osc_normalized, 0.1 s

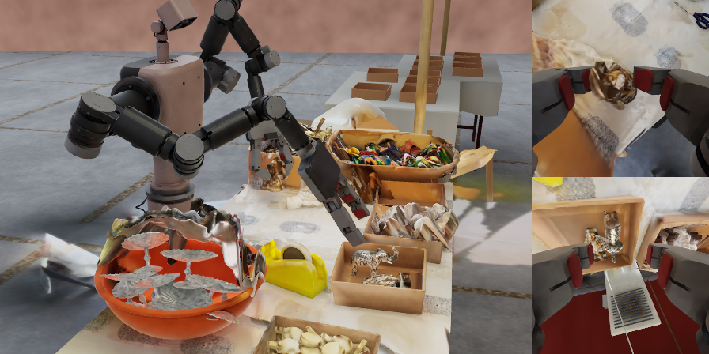R 676 -167 145, 52 24 -82, -8 97 23, 106. L 286 252 92, 34 -31 -89, -67 -74 0, 23. Camera 951 -1677 846, -32 88 -34, 94 34 0

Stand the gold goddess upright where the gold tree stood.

[0.000, 0.000, 0.000, 0.000, 0.000, 0.000, -1.00, 0.004, -0.001, -0.033, 0.000, 0.000, 0.000, 0.96]
